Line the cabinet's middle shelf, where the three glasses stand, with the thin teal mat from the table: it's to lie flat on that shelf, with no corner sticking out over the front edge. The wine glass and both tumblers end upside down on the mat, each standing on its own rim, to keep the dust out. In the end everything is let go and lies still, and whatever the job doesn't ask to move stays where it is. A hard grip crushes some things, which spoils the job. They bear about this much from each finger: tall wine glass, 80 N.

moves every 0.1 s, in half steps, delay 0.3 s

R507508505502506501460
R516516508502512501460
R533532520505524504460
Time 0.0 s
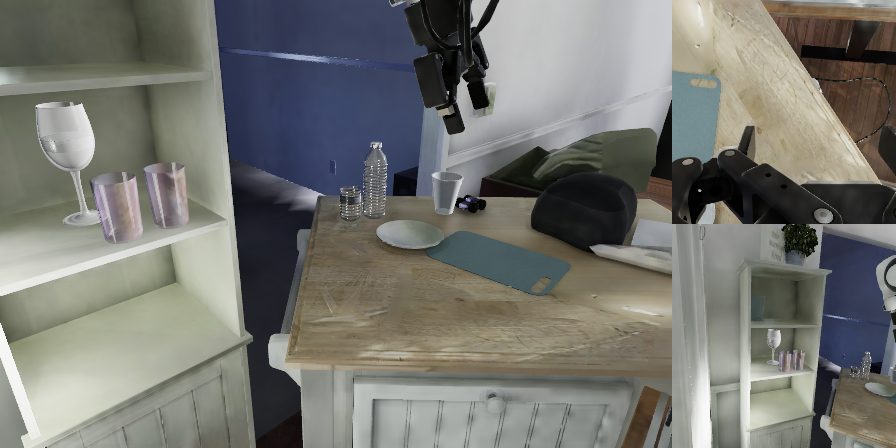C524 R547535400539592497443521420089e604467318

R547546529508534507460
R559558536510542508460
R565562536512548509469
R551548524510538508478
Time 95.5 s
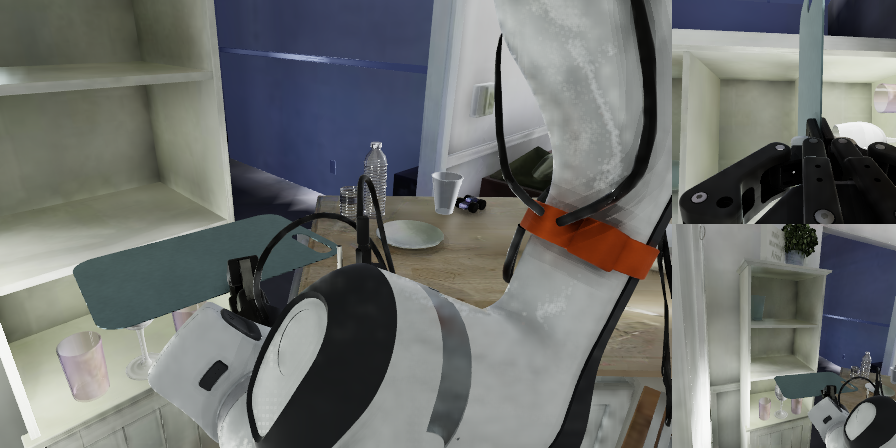C524 R472567358465505594504600496004e568472321

R402498558493486495496
R407506562493490495496
R406516564491492494496
R425520543493494495496
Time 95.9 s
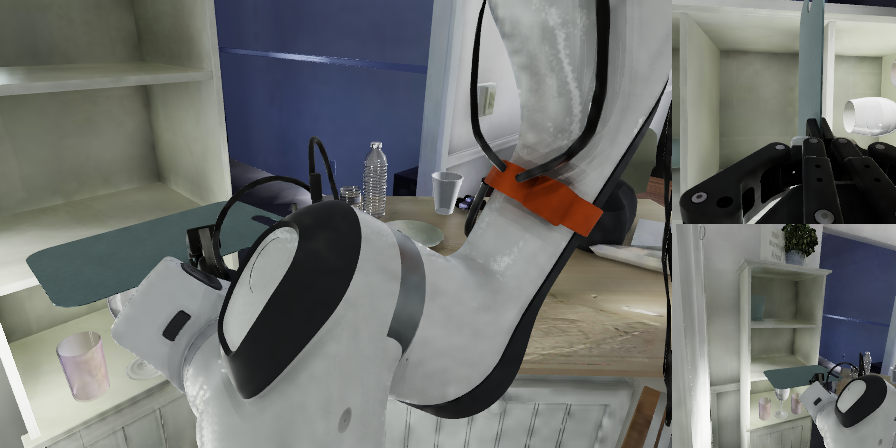C524 R460562364457507590506600495004e570471323

R423524543493494495496
R418524545494492493496
R409522556494492493496
R424520545493492495496
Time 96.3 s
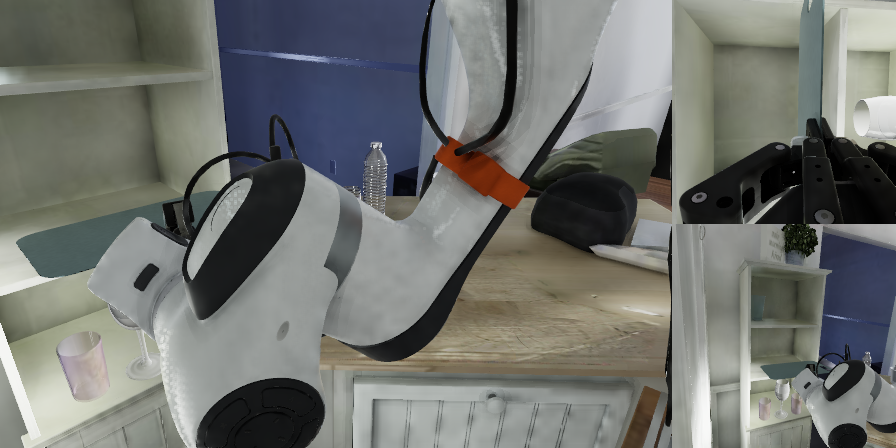C524 R452561374457510590507599493004e567472327

R422522551493494495496
R419522552493492495496
R410522559493492495496
R424522545495492496496
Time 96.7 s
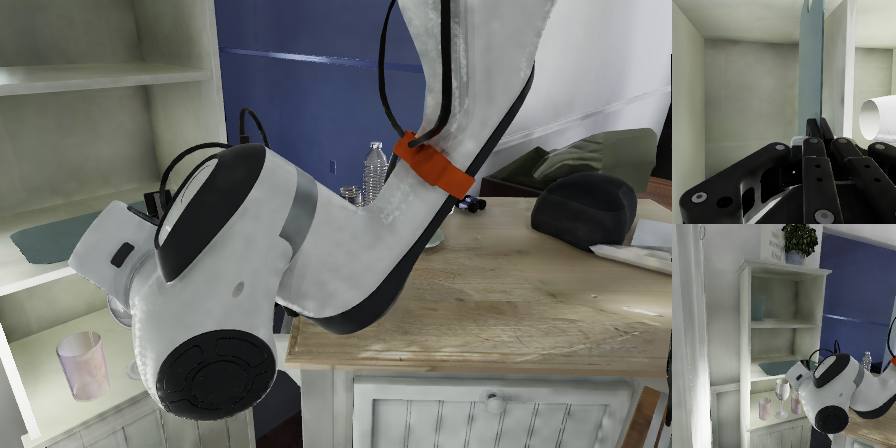C524 R445562382457512590508599491004e562474331

R423522549496492494496
R417524551496492494496
R409524561494492493496
R423522547495492496496
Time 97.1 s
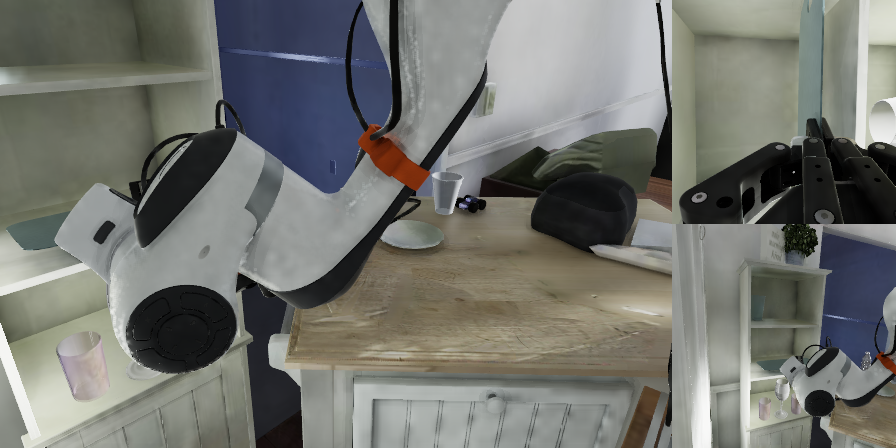C524 R437562390458514589510599489004e558477335

R422524551495492496496
R421524548495492496496
R421524548495492496496
R427522542497492497496
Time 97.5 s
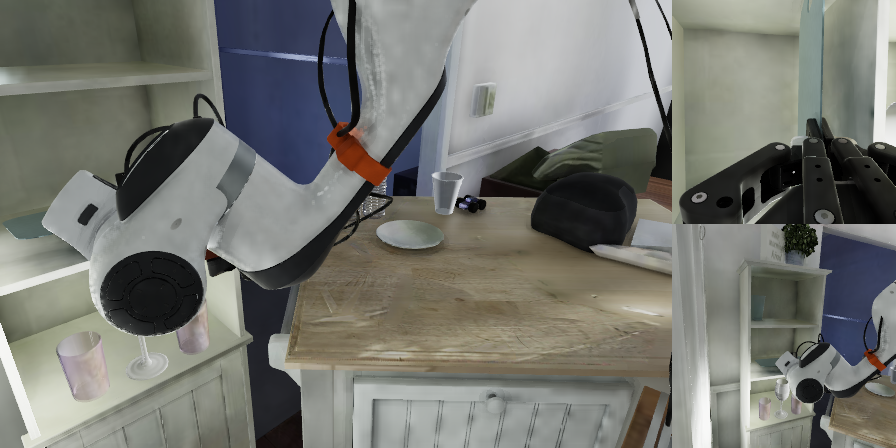C524 R430563399458517589511598487004e553481338

R435528534498492495496
R440532526498490495496
R445532519498490495496
R450530517497490497496
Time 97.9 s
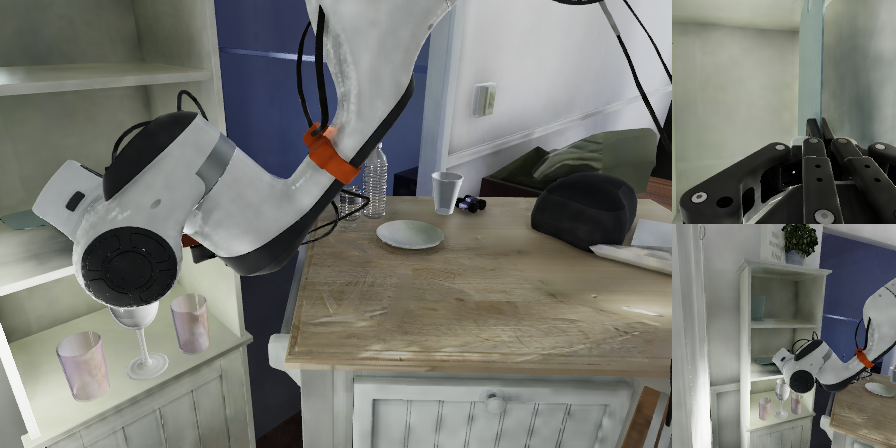C524 R423563406459519589512598485004e549484342

R456528513499492497496
R460528510499492497496
R463530507499490497496
R464532505499490497496
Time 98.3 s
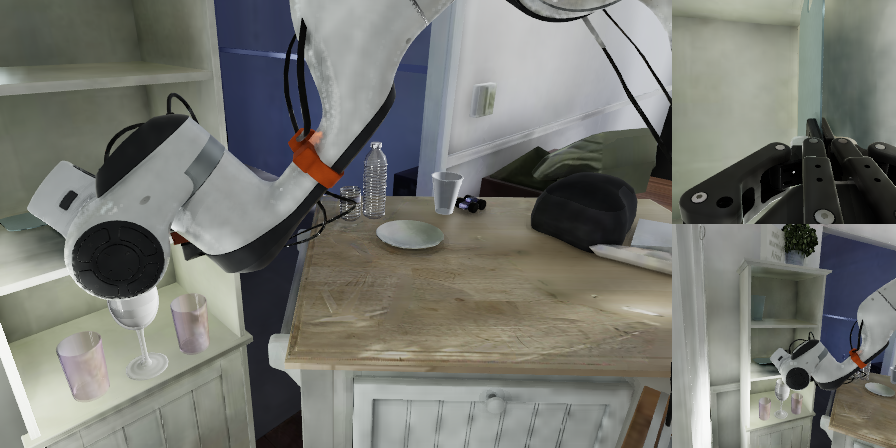C524 R419565409459520589513598484004e546487344

R465532506499490497496
R468526505499492497496
R470522501499492497496
R473518498499492497496
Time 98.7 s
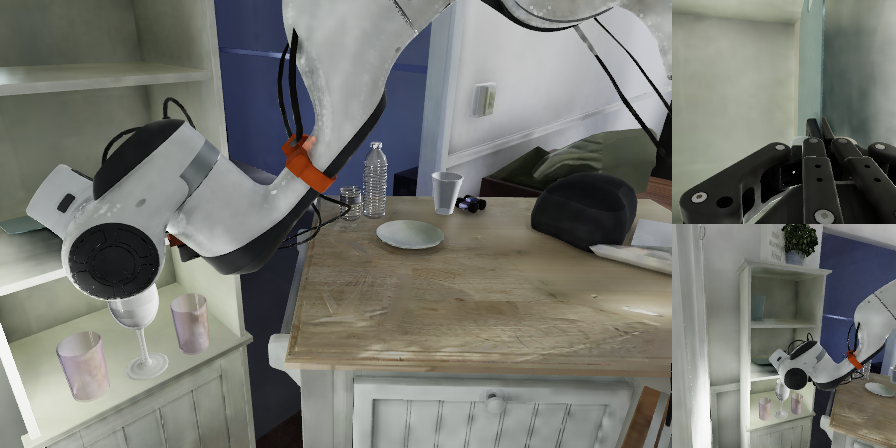C524 R418567411459521589514598484004e545489345

R475518497499492497496
R475518497499492497496
R476518495499492497496
R479516498501492498496
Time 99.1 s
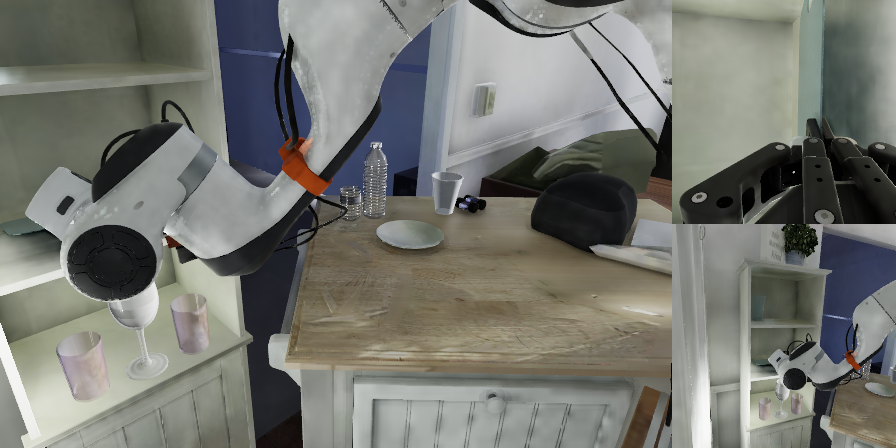C524 R417568412459521589514598483004e544490346

R486510499
R490506498
R495502496
R498500495
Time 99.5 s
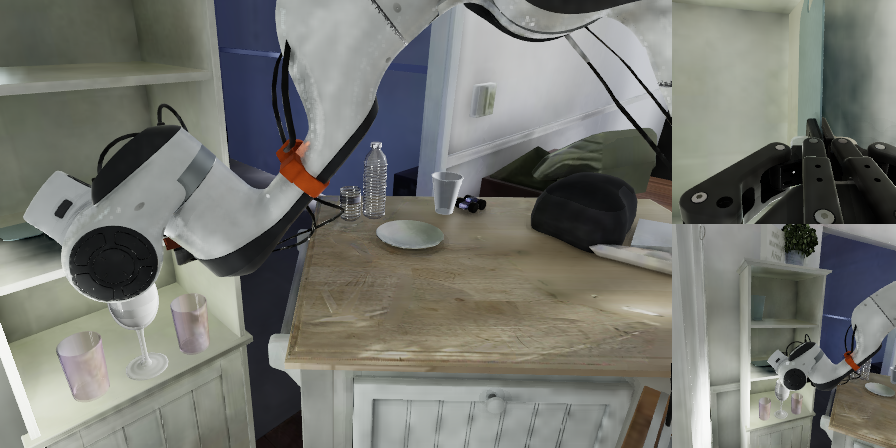C524 R415570412457522587515597483004e543491346

R500498496
R501498496
hold
R504498501
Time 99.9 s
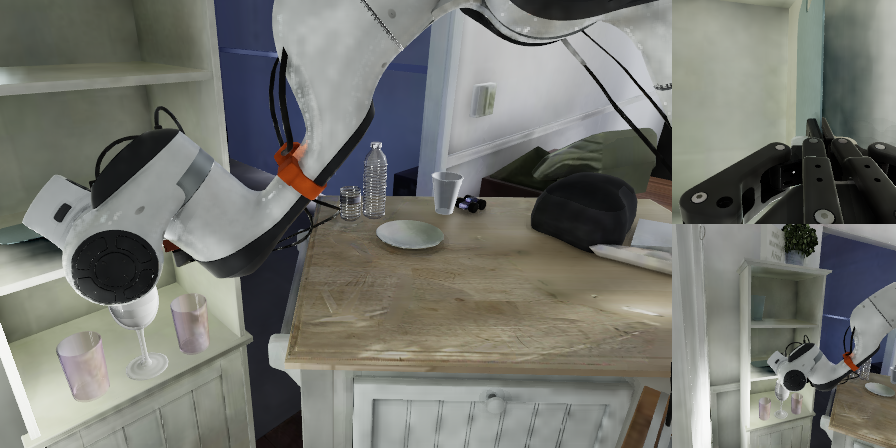C524 R414570412455522587516597484004e542492347

R504498501
R504498501
hold
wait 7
R503498499500500500519
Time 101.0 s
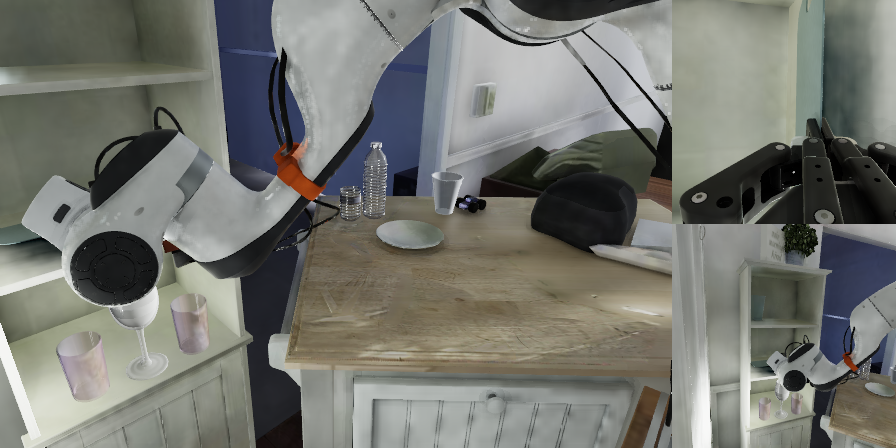C524 R414570411455522587516597484004e542492346

R503498499500500500519
R502498501500500500517
R500500500500500500508
hold
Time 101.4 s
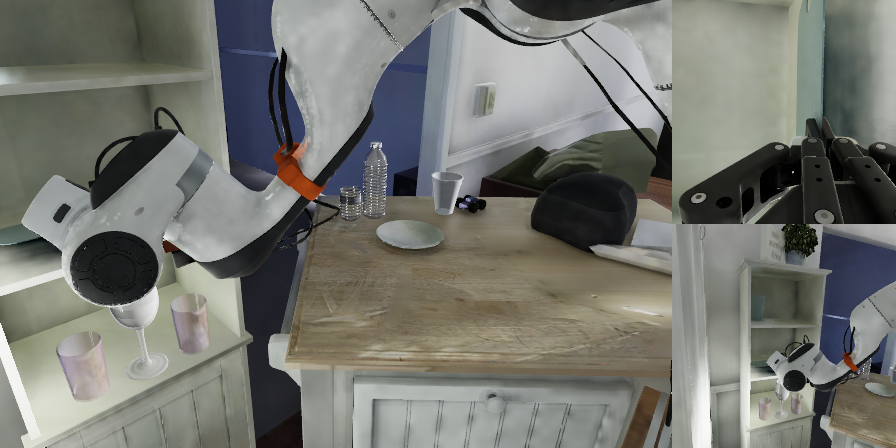C524 R414570411455522587516597484009e542492346

hold
R500504500495500496500
R500504500492500493500
R500508500484500485500
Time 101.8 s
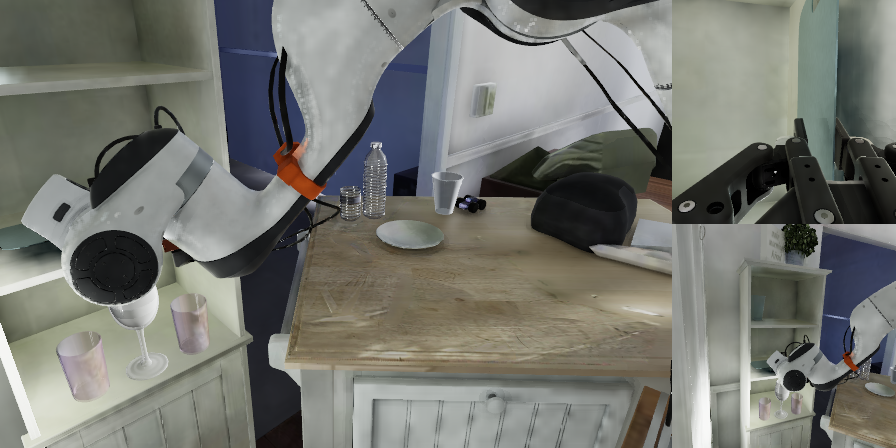C524 R414570411455521587515597484023e542492346

R501512503477500478500
R500512506469500470500
R498512506466500467500
R497510503472500472500
R496510499478498479500
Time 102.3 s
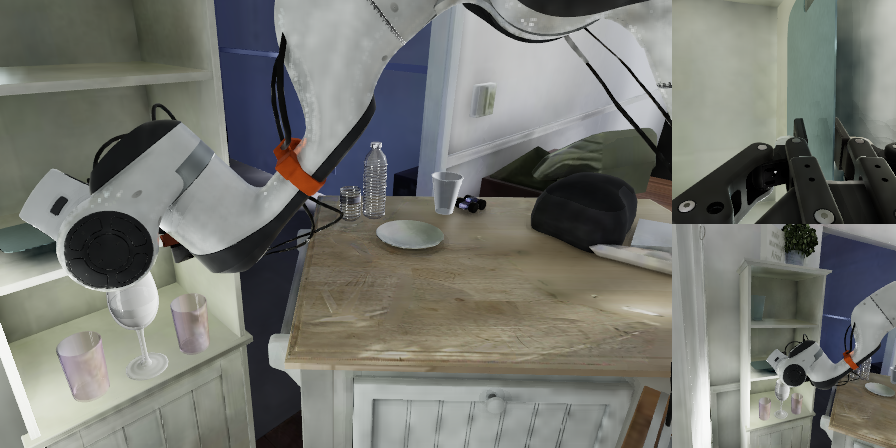C524 R414572411457530585520595477023e543491347

R499512491486496486500
R503512486491496490500
R516508476494498493500
R527506465494498493500
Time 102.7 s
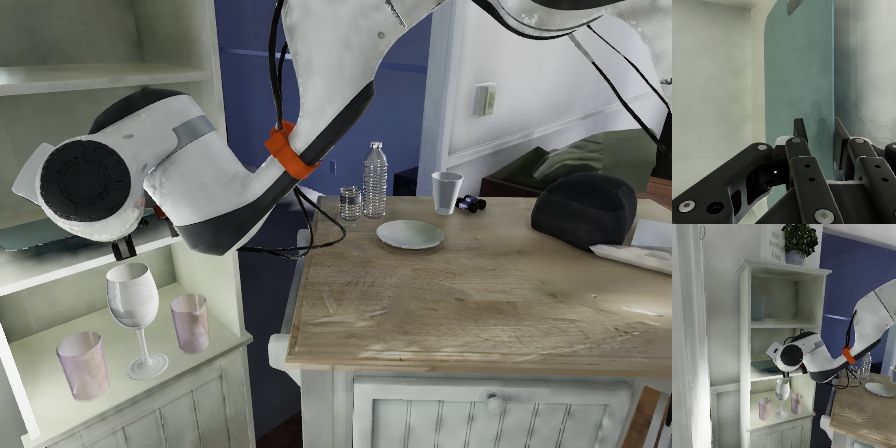C524 R415572411462544581531589466023e544490348

R546502449496500494500
R561496438496500494500
R573490430
R581486425
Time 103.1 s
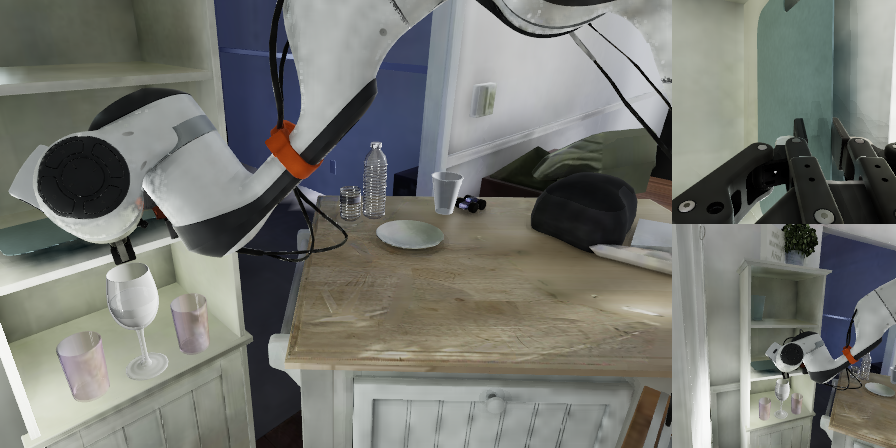C524 R415573409462546580533588465023e546489348

R588486423
R572490442
R569510445511500487518
R566530447521496478518
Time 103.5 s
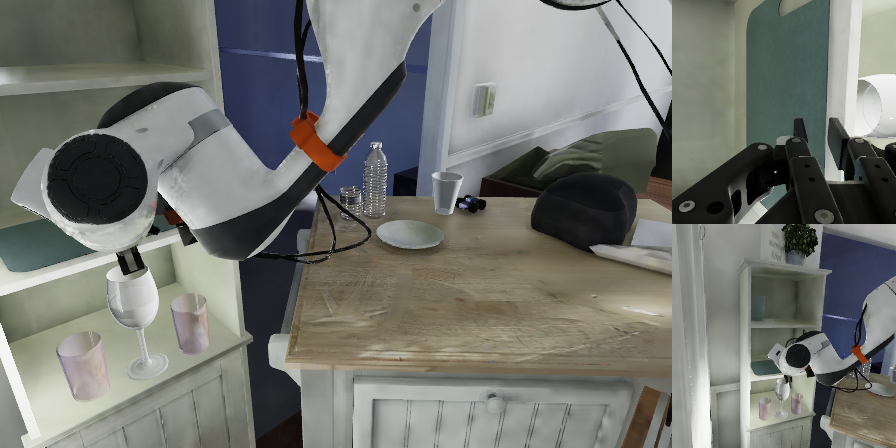C524 R422572399461548578534587464023e551484344

R550530460518496481516
R531540471525492475507
R516544487530488473500
R505556498537486467500
